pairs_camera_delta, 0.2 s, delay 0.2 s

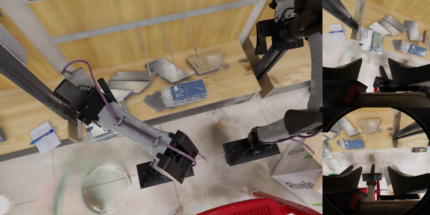R 371 -201 736, -9 -12 99, 98 -19 7, 87. L -229 -7 772, -25 -23 94, 86 -50 11, 87. Camera 1076, 0 -36 -93

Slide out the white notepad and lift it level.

L: position x=-40 y=+26 z=+25 rotation rx=+4.9 ry=-0.5 rz=-4.0
